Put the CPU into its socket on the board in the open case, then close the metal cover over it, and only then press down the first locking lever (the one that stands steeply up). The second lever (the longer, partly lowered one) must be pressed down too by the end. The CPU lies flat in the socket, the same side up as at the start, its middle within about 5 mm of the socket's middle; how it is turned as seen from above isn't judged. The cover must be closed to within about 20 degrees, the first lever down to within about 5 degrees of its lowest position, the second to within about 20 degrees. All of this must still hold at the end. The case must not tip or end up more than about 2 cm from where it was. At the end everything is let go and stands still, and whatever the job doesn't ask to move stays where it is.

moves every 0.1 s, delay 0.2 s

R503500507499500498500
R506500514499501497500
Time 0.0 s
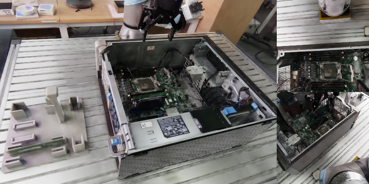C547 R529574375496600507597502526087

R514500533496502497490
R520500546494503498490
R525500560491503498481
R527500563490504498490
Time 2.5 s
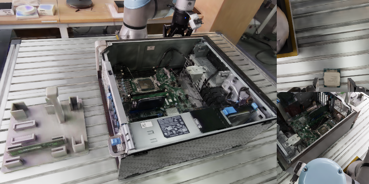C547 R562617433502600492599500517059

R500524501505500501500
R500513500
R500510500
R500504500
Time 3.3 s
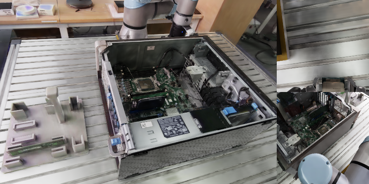C547 R562626433500600497599500517059

R500500500500500500460
R500500500500500500460
R500500499500500500460
R500500500500500500460
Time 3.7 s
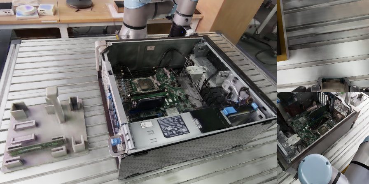C547 R562626433500600497599500517044

R500500500500500500460
hold
hold
hold
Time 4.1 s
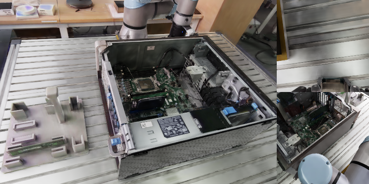C547 R562626433500600497599500517044

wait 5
R500490502
R499480503
R499471504
R498472506
R499482504
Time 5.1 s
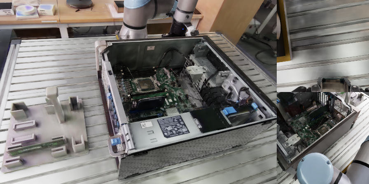C547 R562620434500600498599500517044

R500493501
hold
hold
hold
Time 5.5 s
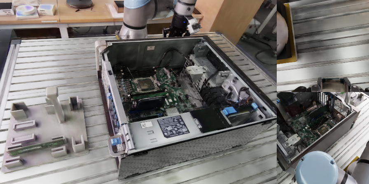C547 R561616435500600498599500517044

hold
R499492499
R497484499
R492462497
R488447496
R483433488499505500490
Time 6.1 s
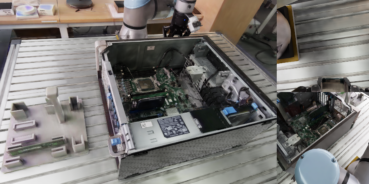C547 R560607435500600498599500517044

R481432483500510500490
R478437470500520500490
R476443461500528500490
R474457447499539500490
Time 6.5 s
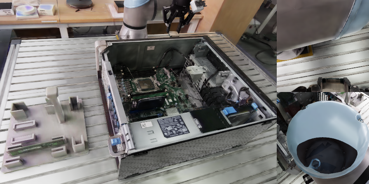C547 R554586429500600498600500505044

R474467440500546500490
R475483432500552500490
R476491430500554500490
R477508431500552500490
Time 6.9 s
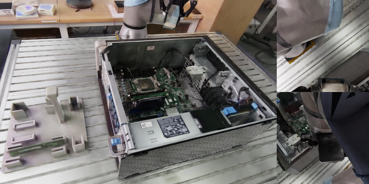C547 R544573408499600498587500451044

R478518433500550500490
R481538444500538500490
R484550453500529500490
R488560470500515500490
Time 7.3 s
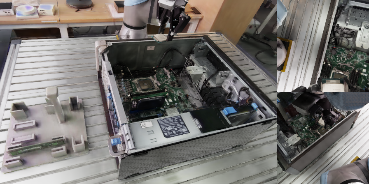C547 R536579383498600499541500409044

R491561480500508500490
R495547490
R496532493
R498513497
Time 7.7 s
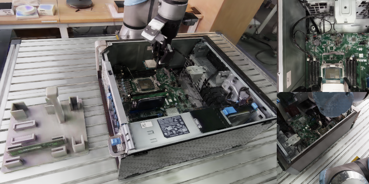C547 R533600374497600499529500404044

R499505499
hold
hold
R500506499
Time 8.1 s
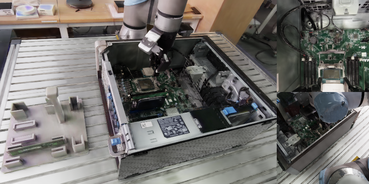C547 R532604373497600499528500404044

R501512499
R501523499
R501529499
R500527499
R500521500
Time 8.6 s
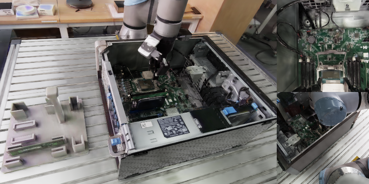C547 R532611373497600499528500404044

R500514501
R500513501
R499509501
R499507502
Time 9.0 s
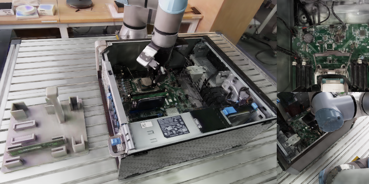C547 R532617373497600499528500404044

R499503501
hold
hold
hold
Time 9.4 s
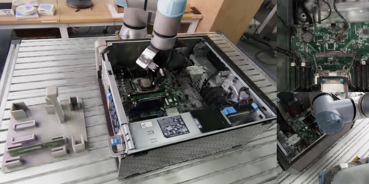C547 R532619374498600499528500404044

hold
R500499500500499500514
R500499500500499500506
R500499500500500500506
hold
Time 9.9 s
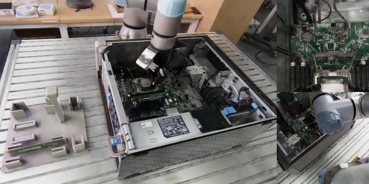C547 R532619374498600499529500404046

R500491500
R500483500
R500470500500485500500
R501463500500470500500
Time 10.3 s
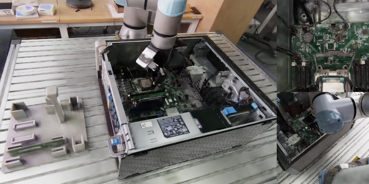C547 R532616373497600499529500404050

R505465501500454500500
R510473503500449499500
R518485506501445499489
R522490507501445499489
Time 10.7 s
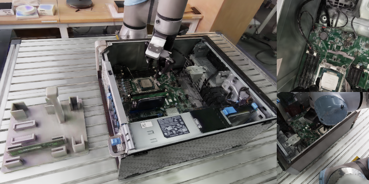C547 R534604374498600498571500429050

R525495507501445500476
R524495507501445500486
R522496507501451500487
R519497507501457500500
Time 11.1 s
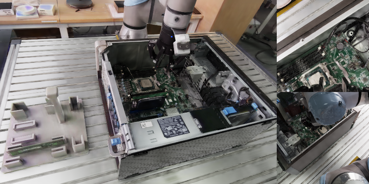C547 R542601376500600499600500493027

R511498504501476500500
R505499502501490500500
hold
hold
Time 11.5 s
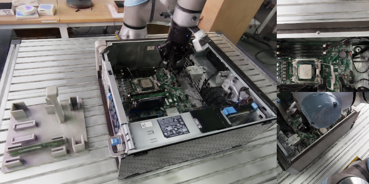C547 R547600378500600500596500529026

hold
R500509500
R500516500
R498519500
R495516500
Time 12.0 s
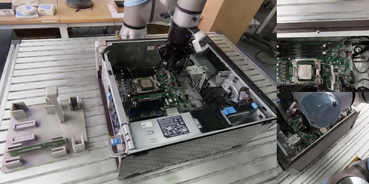C547 R547603378500600500596500530026

R485503496
R477493493
R470488491
R469491491
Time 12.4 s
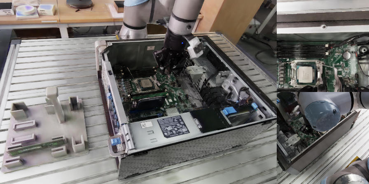C547 R542605376501600501596499530026

R470502491
R472510491
R475519493
R476521494
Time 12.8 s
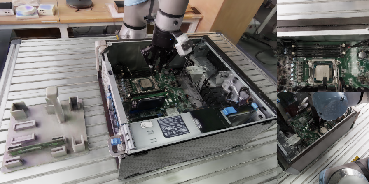C547 R532604373500600500596499530026

R479517495
R481511496501500501500
R474497497503500502500
R466488498506500502500
